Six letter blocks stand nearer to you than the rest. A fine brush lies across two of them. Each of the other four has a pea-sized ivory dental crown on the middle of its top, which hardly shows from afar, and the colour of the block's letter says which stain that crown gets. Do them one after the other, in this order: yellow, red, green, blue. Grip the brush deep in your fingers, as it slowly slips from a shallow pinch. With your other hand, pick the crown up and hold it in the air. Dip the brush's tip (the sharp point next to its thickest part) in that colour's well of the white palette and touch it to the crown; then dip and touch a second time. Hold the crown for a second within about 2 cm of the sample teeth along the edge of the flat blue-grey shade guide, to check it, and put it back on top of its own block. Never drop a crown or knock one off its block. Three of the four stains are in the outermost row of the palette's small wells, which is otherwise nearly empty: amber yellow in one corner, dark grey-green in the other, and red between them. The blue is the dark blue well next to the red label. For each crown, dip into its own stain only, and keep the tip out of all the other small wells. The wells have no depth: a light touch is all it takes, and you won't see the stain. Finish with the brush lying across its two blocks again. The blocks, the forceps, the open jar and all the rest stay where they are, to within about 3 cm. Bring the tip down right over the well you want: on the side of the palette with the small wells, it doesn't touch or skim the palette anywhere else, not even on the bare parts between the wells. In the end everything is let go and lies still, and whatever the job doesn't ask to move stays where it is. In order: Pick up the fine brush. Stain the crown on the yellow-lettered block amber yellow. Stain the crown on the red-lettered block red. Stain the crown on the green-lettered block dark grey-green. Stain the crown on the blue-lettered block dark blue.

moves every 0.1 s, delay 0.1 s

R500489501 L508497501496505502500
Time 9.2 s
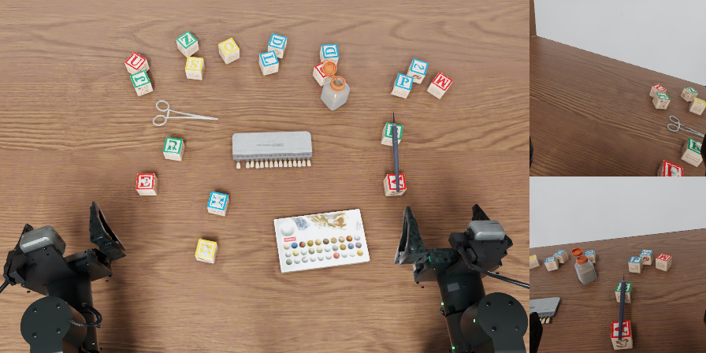C569 R564684310493510599599508506101 L428687306473515595594481529100

R500477501 L517493501491510505500
R499476506496501500488 L527495503483517508490
R499479511492501500488 L535491505480522511490
R499491517488502500486 L539496505477525513487
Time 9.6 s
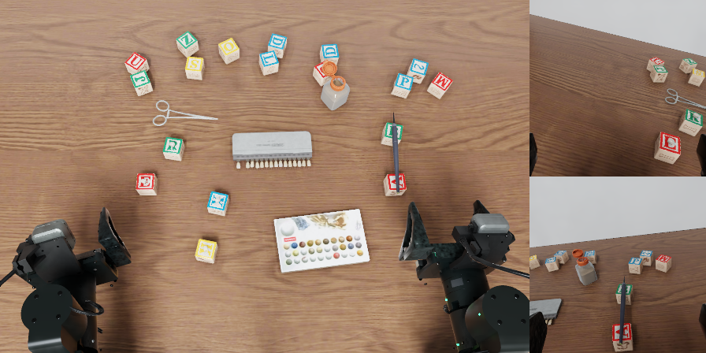C569 R564681311493515599599508506092 L432691305481531593596488524093

R499494520487502500491 L539500504476527514492
R499494523488503500488 L538499503477528515488
R499494525488503500492 L538498502478530515492
R498498528488503500488 L538498501479531514489
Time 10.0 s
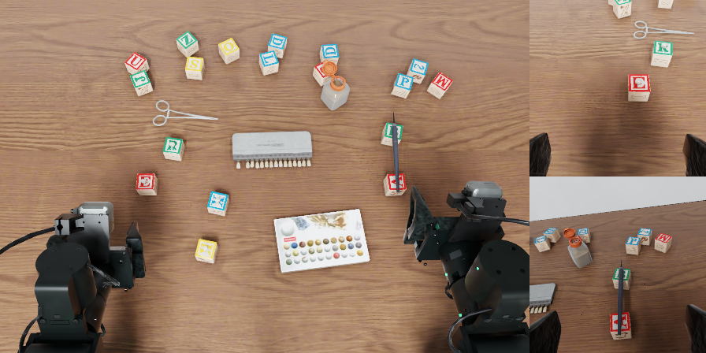C569 R564683318494534594600508504076 L444696305499561579600504498077

R498501530488503500491 L538498501480532513492
R497506532488503500487 L538499500481533512489
R496508534488504499491 L538500499481533511492
R495513535488504499488 L538500497481534511488
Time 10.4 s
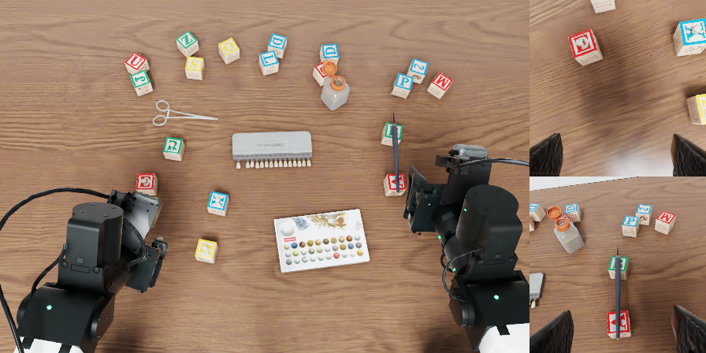C569 R563689327496552585600507501059 L455701303510584553593512464063

R496515536489504498491 L538501496481534510492
R496519534489504498489 L536501496482533508490
R495521532490503498493 L534500497483531506493
R495518527492503498492 L530500497487527504493
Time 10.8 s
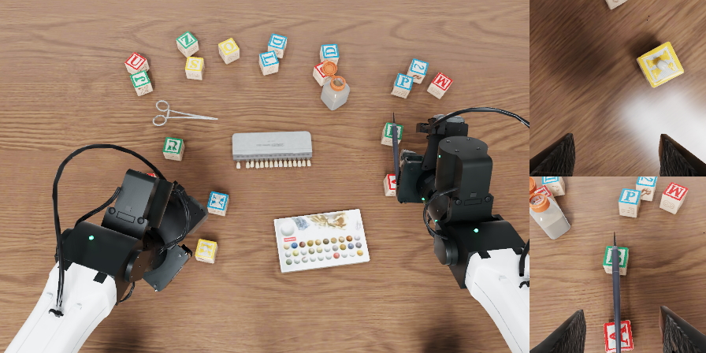C569 R562697336499565576600504498046 L463706299510596525576509436050

R496516523494503498495 L526499499490523502500
R497509518497502499500 L521496500493517501500
R498505514499502499500 L517495502496512499500
R499507504498502499500 L509500504500506500500
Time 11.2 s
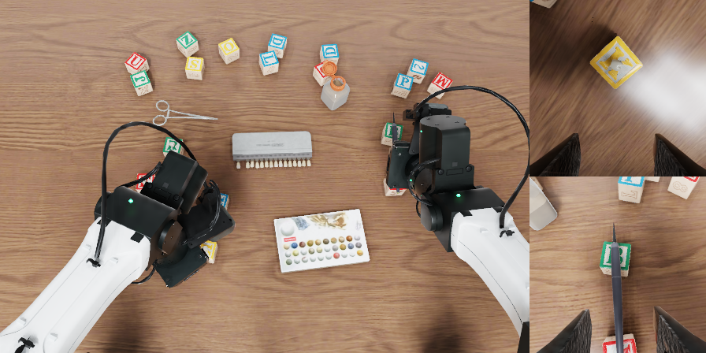C569 R561706342501573568600501497039 L470708297507600506559501419044

R500512496497502499500 L503505504502502501500
R500509495 L501504503
R500508496 L500504501
R499507497 L501503500
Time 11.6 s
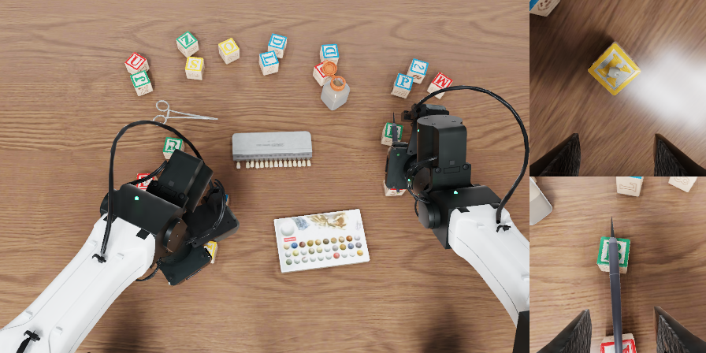C569 R561708342502575566600501496039 L471709297506600506556501417044

R499506497 L501503500
R499506497 L501503500
R500506498 L501502500
R500504499
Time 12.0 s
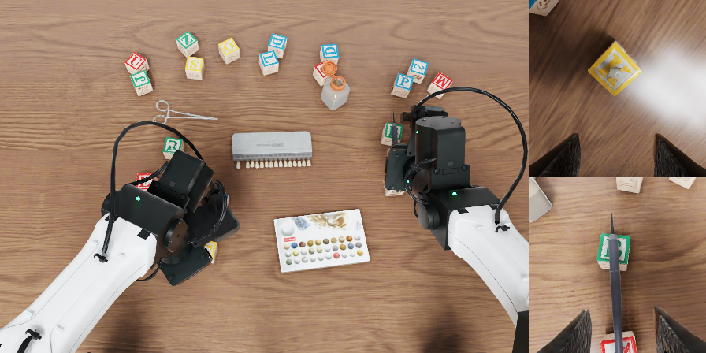C569 R561709342502575566600501496039 L471709297506600506556502417044

R500503499
hold
hold
hold
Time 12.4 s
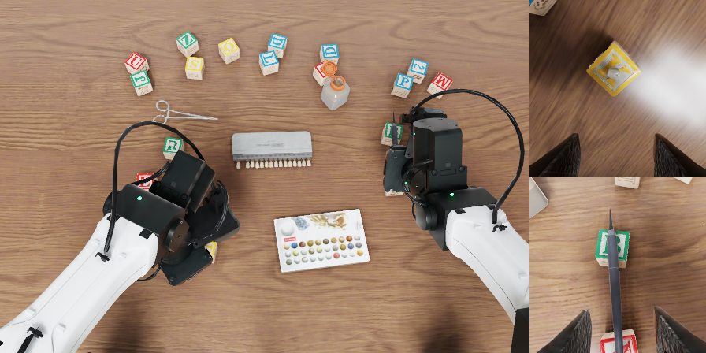C569 R561710342503576565600500495039 L471709297505600506556502417044

hold
R500495513502498501500 L507497509502500499500
R499491525505497502500 L514494519504500498500
R498500535504496502500 L520500524504500498500
R497506541504495502500 L524504527504499497500
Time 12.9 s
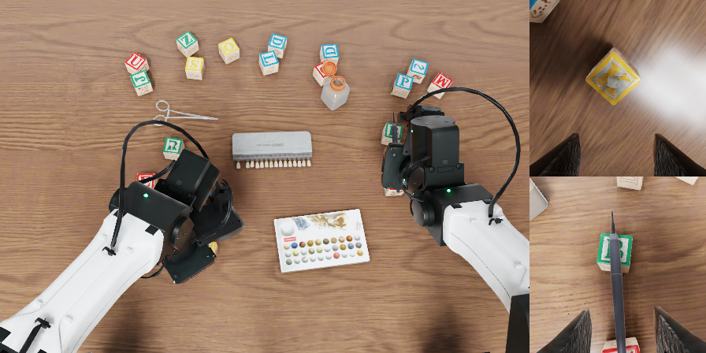C569 R560711345502575566600501495039 L473711299506600506555502416044

R500524522500496501500 L515513513500499499500
R502536502496496500500 L505518500497498501500
R503530495497497500500 L502513498
R504524493497498500500 L500512497
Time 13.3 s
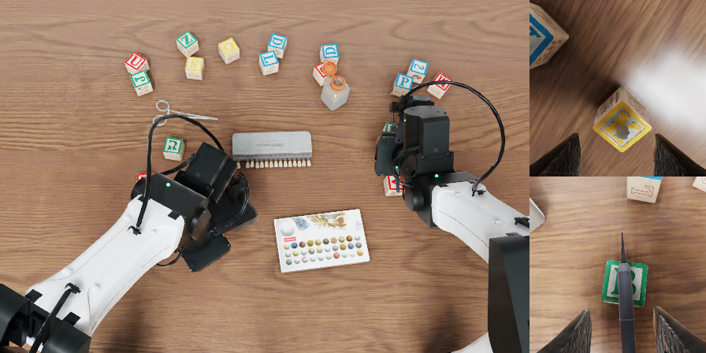C569 R559719351500574567600502497039 L477716303506600506554502416044

R502511497499499499500 L500508498
R500503500500500498500 L500504498
L500502498
L499501498
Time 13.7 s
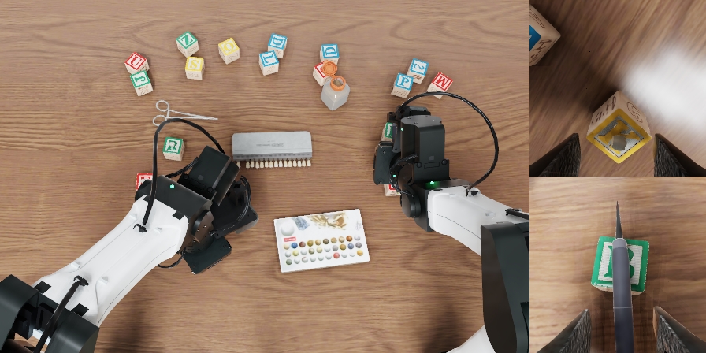C569 R560724350501575566600501497039 L478718303506600505555502416044

hold
hold
hold
hold
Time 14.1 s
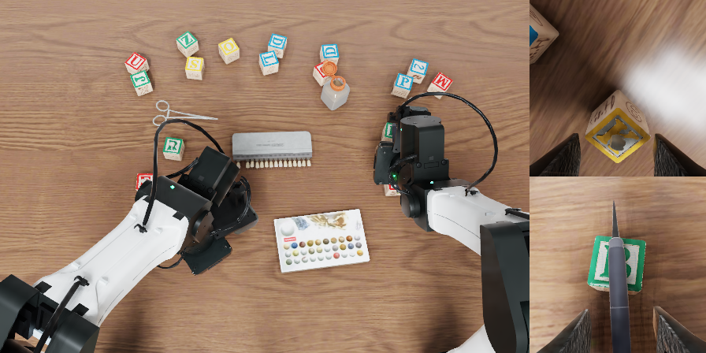C569 R560724350502576566600500497039 L478718302505600505555501417044

hold
R500499501500500500461 L500500500500500500460
R500499501500500500461 L500500500500500500460
R500499501500500500486 L500500500500500500480
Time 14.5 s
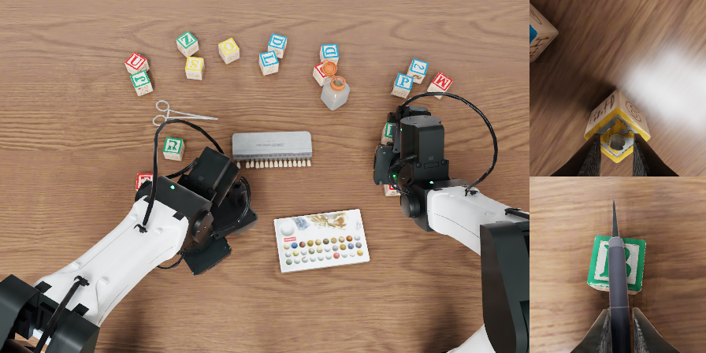C569 R560724350502576565600500497011 L477718302505600505556501417014

R500499501500500500492 L500500500500500500493
R500499501500500500492 L500500500500500500493
R500499501500500500492 L500500500500500500493
R499482505505500501492 L502487504505500497493
R498466509510500501492 L505474508510500494493
R498454512510500501492 L510464507510501491493
R498446514509500501492 L516459504507501489493
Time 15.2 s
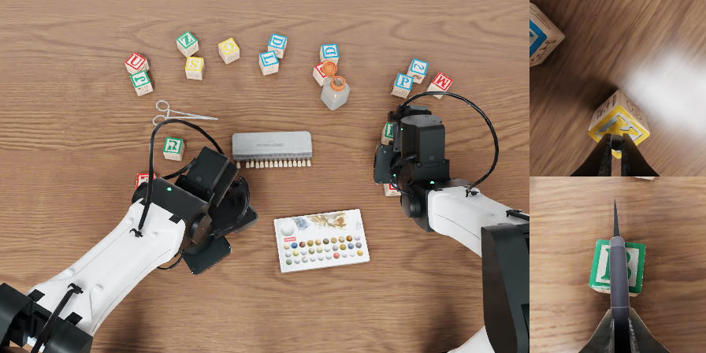C569 R560722350502574567600501497008 L478715303508599509556503417008

R502461497503492499492 L527475498507503484493
R507478479499484496492 L540486497512504477493
R508488468497475493492 L547490490513504473493
R508495464496470490492 L546494480509504473493
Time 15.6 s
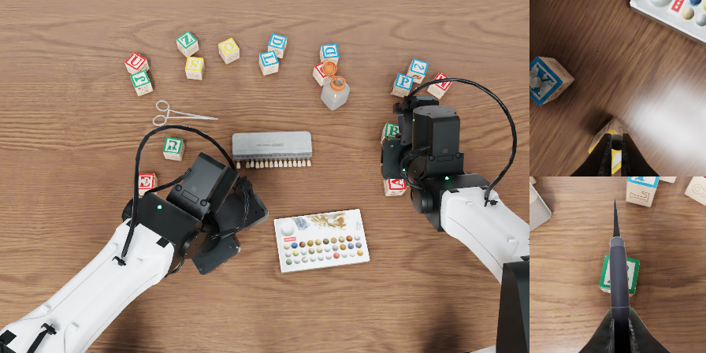C569 R561713348499575566600498505008 L486710304524595522554506416008

R504494467497466489492 L548491482509504472493
R501492469498464489492 L547490482509504472493
R501483478501463488492 L542501483507503476493
R500475486504463488492 L537513484505501480493
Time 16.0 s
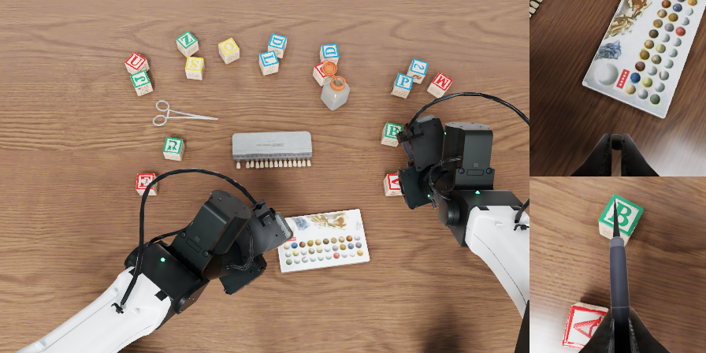C569 R564713336489581557593488534008 L502709301552578535550505414008

R500475488504463488492 L535513485504501482493
R499474490505463488492 L533512485503501483493
R498477488504463487492 L531506489505500483493
R498480487503464487492 L529505491506499483493
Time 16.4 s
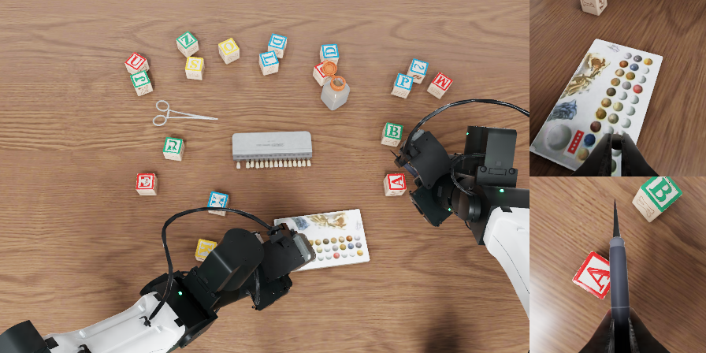C569 R564711330482586548577482561008 L514710297569560539548503412008

R497490487499463487492 L526507492505499485493
R497500486496463486492 L524509493505499487493
R495500487496463486492 L524501499505499489493
R495499486496464487492 L525494504505499490493
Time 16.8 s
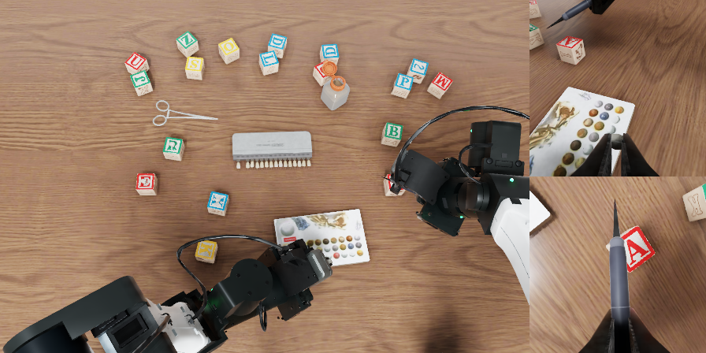C569 R563711322479593531544480588008 L527710294583536543545501411008

R492493488497464487492 L512497504502498495493
R491492490498465488492 L502502501500498499493
R490493489498465488492 L499502501
R489495488497466488492 L499502500
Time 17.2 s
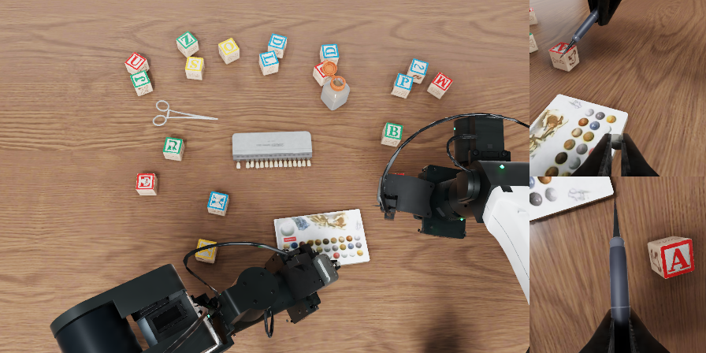C569 R560710315482597517507484598008 L529711293584532544546500411008

R488496489497468488492
R488497490497470489492
R493507491498479492492
R497517493499487495492
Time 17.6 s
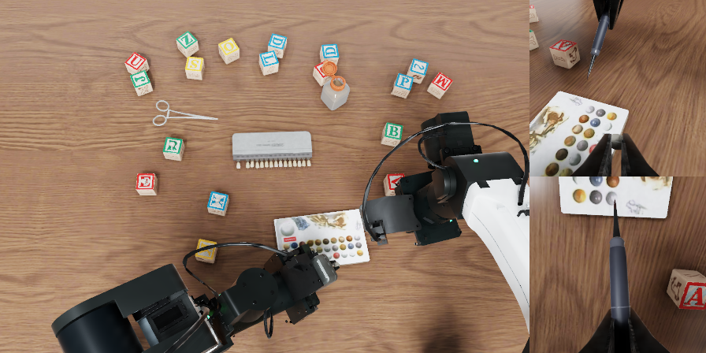C569 R556710310490599507473490596008 L529712293584533544546500411008

R501516493499495498492
R501512490497499499492
R501505493
R500504495
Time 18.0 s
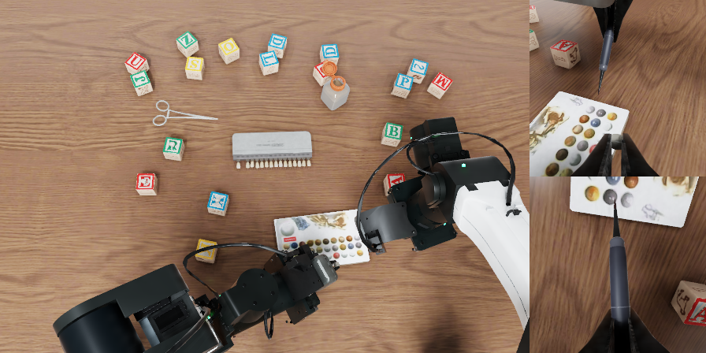C569 R556713309493600506466492594008 L529712293583533544547500412008

R500504495
R499504495
R499503496
R499501498
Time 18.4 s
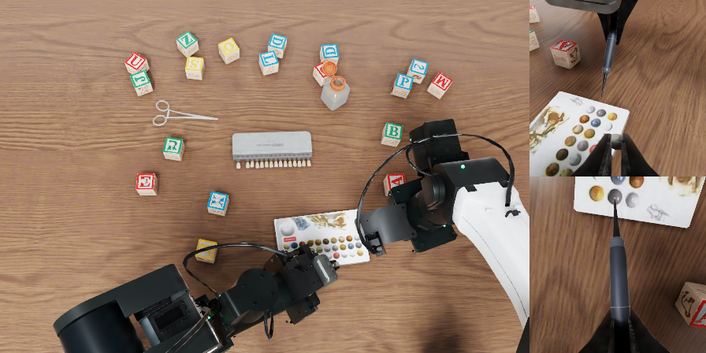C569 R556714309493600506466492594008 L529712293583533544547500412008

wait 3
R499503498498500501492
R499507497497500501492
R499510497495500500492
R499511496494500500492
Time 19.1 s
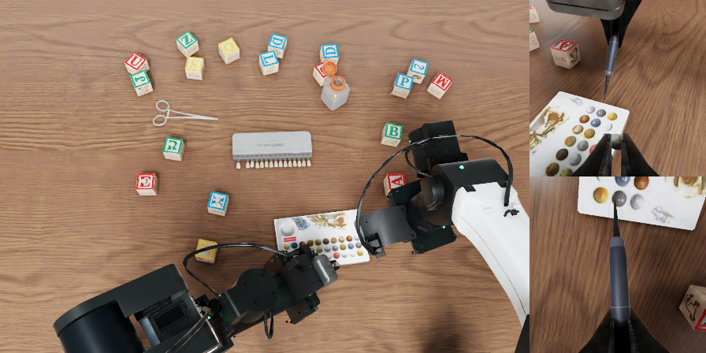C569 R556715308493600504466494594008 L529712293583533544547500412008

R499509497495500500492
R499506498497500500492
R499503499
R499502500
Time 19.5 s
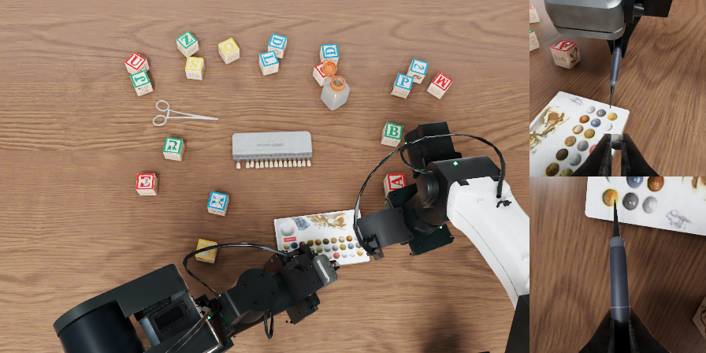C569 R556718307494600499466498594008 L529712293583533544547500412008

hold
hold
hold
hold
hold
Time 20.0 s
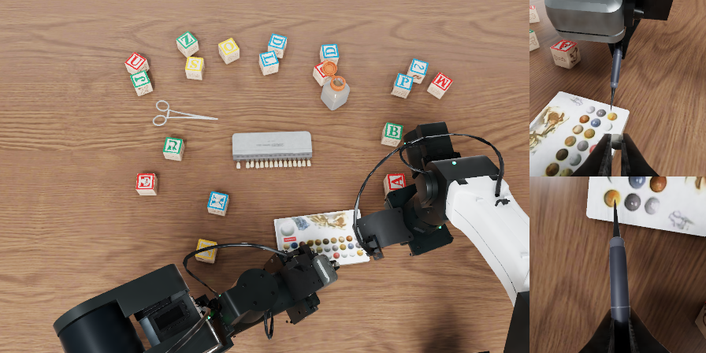C569 R556719307494600499466499594008 L529712293583533544547500412008

hold
hold
R501502500499501499492
R503504499498501498492
R503506499497501498492
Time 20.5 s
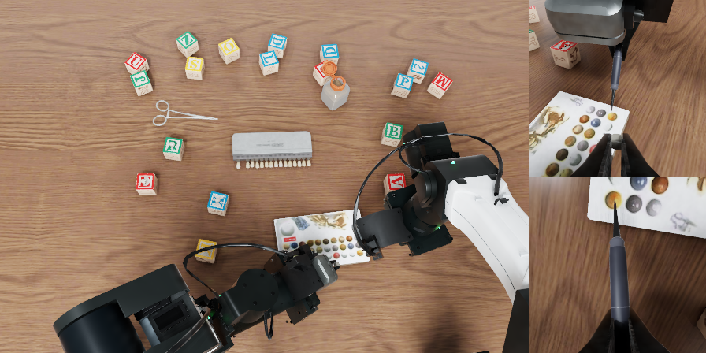C569 R556719306494600498466500594008 L529712293583533544547500412008

R503506499497501498492
R503506498497501498492
R500500500500500500492
hold
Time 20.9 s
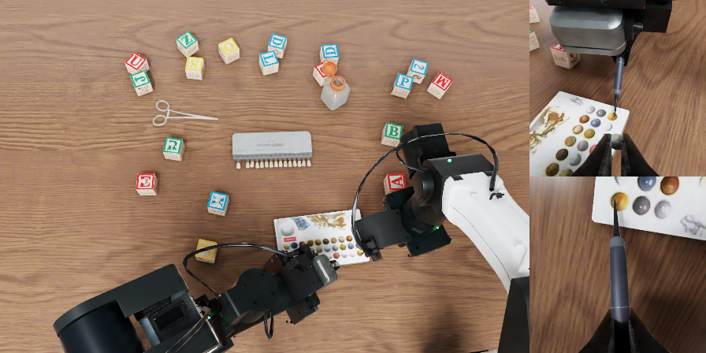C569 R556721306494600495466503594008 L529712293583533544547500412008

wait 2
R499485505507500501492
R498470510515500502492
R496462510513500506492
R494462507507500510492
R488473498495500515492
R484478493489499518492
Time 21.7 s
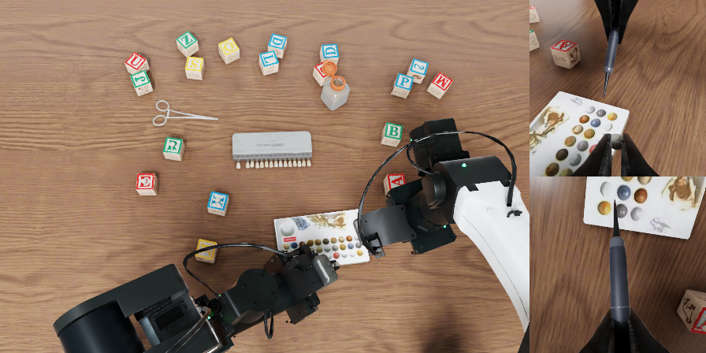C569 R554713307490599503466494594008 L529712293583533544547500412008

R475473490493497520492
R469466489500496521492
R472475491506498517492
R477487492510500512492
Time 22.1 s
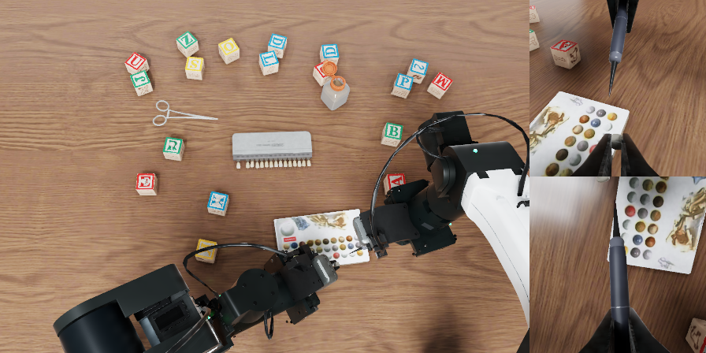C569 R548706302473596491466500594008 L529712293583533544547500412008

R488504492503501504492
R500515490495502498492
R504511496495502497492
R504508497497502497492
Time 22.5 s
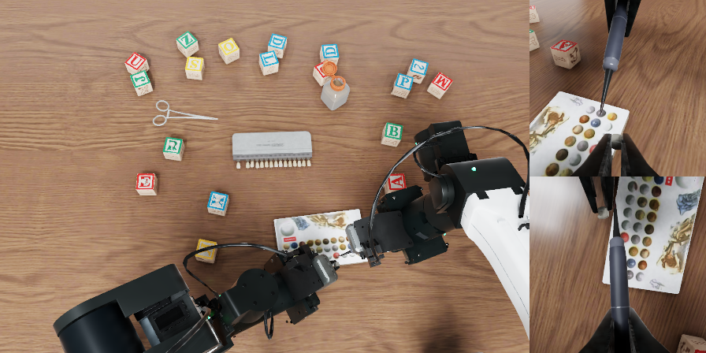C569 R543705300466594495465493593008 L529712293583533544547500412008

R503503498
R503502498
R503502498
R503502498
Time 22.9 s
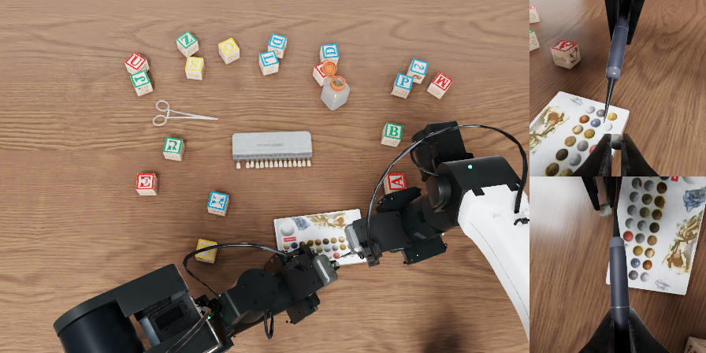C569 R544706300467594494466494594008 L529712293583533544547500412008

R502501499
hold
hold
hold
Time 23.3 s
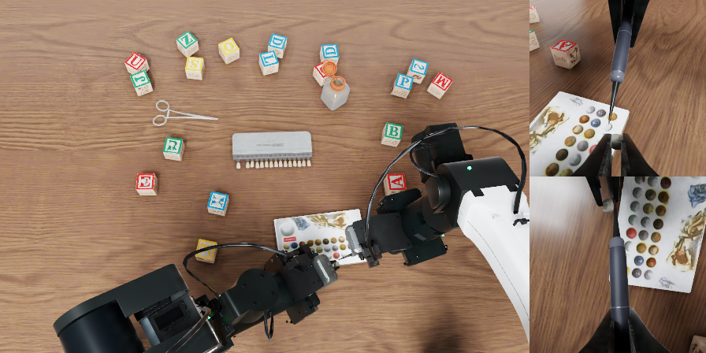C569 R544707300468595493467496594008 L529712293583533544547500412008

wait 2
R500501499499500500492
R501504498497500500492
R501506498497500500492
R501508497495500499492
R501511496494500499492
R501512497493500499492
R501512496493500499492
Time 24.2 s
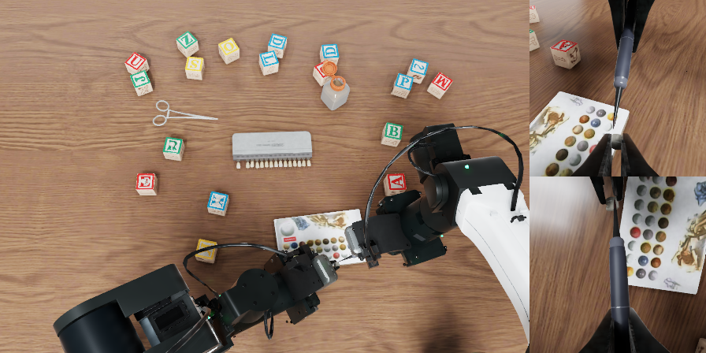C569 R544708299469595491467498594008 L529712293583533544547500412008

R501512497493500499492
R500500500500500500492
R500500500500500500492
hold
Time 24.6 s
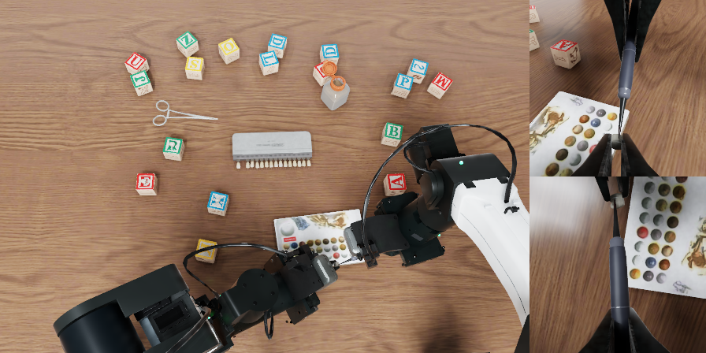C569 R544710298469594488467502594008 L529712293583533544547500412008

hold
hold
R499488502506500501492
R499476505513500502492
R507478510509500502492
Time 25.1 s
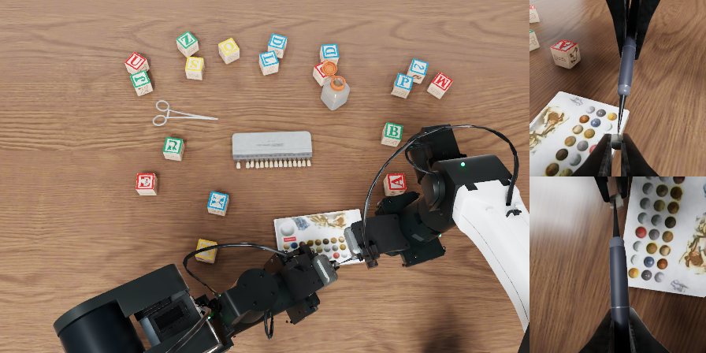C569 R544709299469595491467498594008 L529712293583533544547500412008

R516489513501500500492
R525503524502500494492
R529508535508499489492
R525518526508499482492
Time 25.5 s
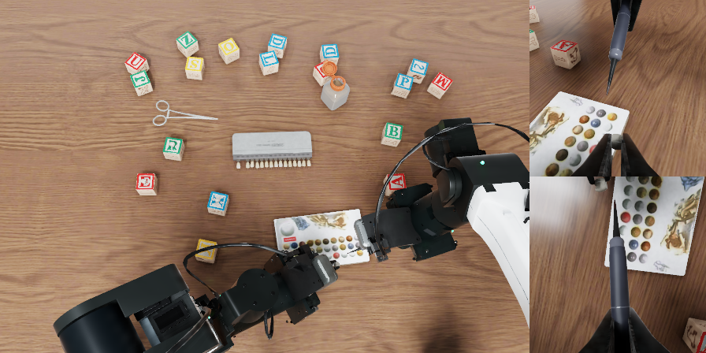C569 R547706302469595495468494595008 L529712293583533544547500412008

R521527514504500477492
R516529503500501482492
R513528497497502487492
R510517499497502493492
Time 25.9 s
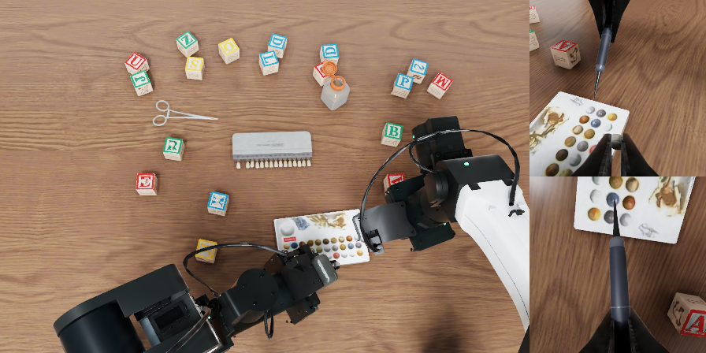C569 R553713309487599505466491594008 L529712293583533544547500412008

R506509499497501496492
R504506499498501497492
R503505499
R502505499
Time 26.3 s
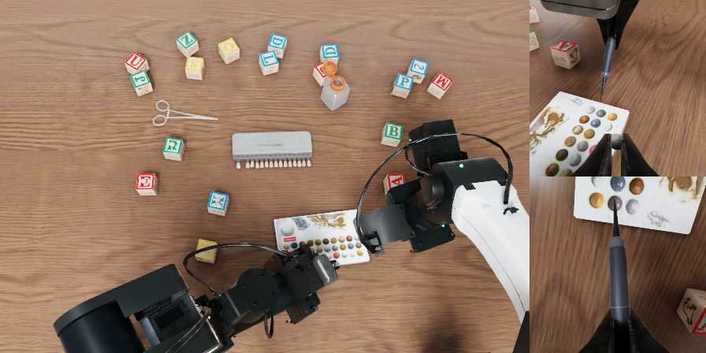C569 R555715309491600505467493594008 L529712293583533544547500412008

R502505499
R501504499
R500503499
hold
